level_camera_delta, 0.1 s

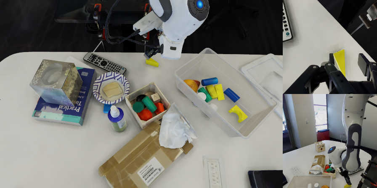R 44 616 506, -31 90 30, 69 -1 72, 46. Camera 687, 0 89 45, 100 0 0

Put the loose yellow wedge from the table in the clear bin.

R506509487498499499499
